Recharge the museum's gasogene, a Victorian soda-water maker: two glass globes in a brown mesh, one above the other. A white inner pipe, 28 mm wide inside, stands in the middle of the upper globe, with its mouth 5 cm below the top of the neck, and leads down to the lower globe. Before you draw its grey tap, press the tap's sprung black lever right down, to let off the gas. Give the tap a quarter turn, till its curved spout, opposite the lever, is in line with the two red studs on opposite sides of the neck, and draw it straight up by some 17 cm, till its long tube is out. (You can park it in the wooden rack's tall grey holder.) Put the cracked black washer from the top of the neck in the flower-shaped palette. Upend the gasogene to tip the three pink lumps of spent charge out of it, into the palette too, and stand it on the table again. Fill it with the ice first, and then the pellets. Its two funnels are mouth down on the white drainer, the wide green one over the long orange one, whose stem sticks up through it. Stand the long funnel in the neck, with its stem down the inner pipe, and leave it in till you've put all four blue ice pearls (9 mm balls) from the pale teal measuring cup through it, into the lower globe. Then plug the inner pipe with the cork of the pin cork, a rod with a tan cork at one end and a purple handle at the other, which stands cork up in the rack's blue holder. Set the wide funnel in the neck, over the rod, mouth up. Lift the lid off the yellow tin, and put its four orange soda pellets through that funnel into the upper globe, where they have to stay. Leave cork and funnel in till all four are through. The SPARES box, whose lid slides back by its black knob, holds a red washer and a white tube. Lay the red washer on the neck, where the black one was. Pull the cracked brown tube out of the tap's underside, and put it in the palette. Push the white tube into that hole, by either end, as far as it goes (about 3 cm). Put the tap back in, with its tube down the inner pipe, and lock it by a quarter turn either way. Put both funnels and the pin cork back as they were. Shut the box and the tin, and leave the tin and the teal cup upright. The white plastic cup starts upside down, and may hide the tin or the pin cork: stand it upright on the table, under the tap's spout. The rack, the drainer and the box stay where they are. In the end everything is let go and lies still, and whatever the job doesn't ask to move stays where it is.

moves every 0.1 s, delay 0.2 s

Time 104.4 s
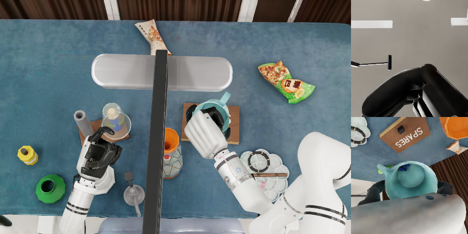C566 R521738357527568568417480553094e572677309 L461727336550413500498500600039e401722282

R475489506503491493490
R476491506502491492490
R477492505502492493490
R487494504502496496490
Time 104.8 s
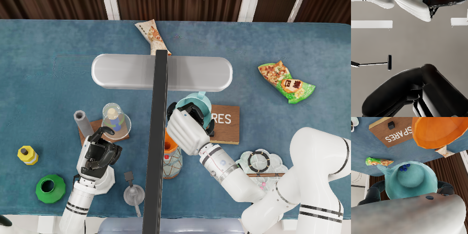C566 R510734359525563574409489540094e566668309 L461727336550413500498500600039e401722282

R489496503501496497490
R489496503501496496490
R489495503502496496490
R492496503501496497490
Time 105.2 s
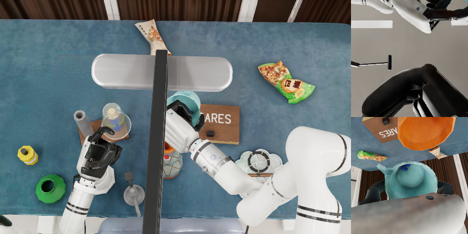C566 R503732360523561576406494533094e563663308 L461727336550413500498500600039e401722282

R494497503501497498490
R494497503501498498490
R494497502501498498490
R494497503501498498490
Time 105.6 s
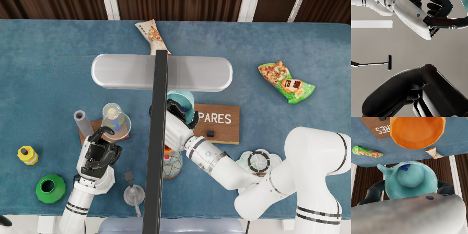C566 R500731360521559578404498528094e562660307 L461727336550413500498500600039e401722282

R494497503501498498490
R496497502
R499498502
R501498502
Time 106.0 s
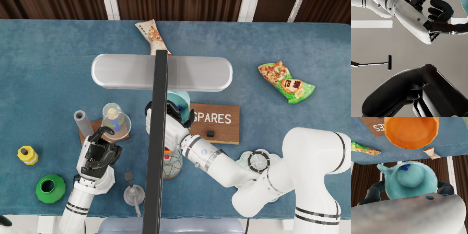C566 R497731361520558579403500525094e560658306 L461727336550413500498500600039e401722282

R501499501
hold
hold
hold
hold
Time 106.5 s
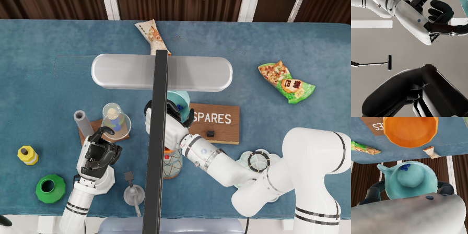C566 R497730361520558579403500525094e560659306 L461727336550413500498500600039e401722282

R500501495507500499490
R499503490515501498490
R497507485516501498490
R497505486516500498490
R497503491512500498490
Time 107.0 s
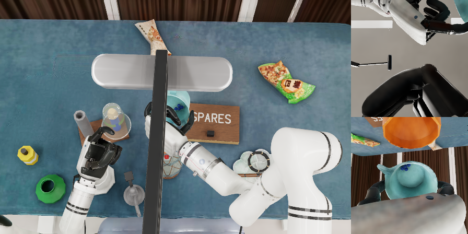C566 R497730359523545587403500525094e557666309 L461727336550413500498500600039e401722282

R498503494509500499490
R499501495507500499490
R499502495506500499490
R498500496507500499490
